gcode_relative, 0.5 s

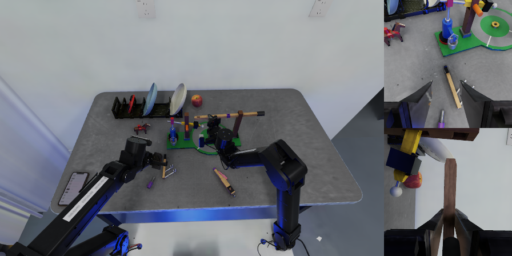R 497 -63 169, 97 23 -1, 0 5 100, 14. L 299 186 165, 67 -22 -71, -31 -95 1, 37. Camera -106 49 832, 63 -3 -78, -4 -100 1

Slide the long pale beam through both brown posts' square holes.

T1 G91 G1 X1.4 Y15.5 Z4.3 A2.0 B0.0 C-0.6 S0.0
T2 G91 G1 X0.0 Y0.0 Z0.0 A0.0 B0.0 C0.0 S37.5
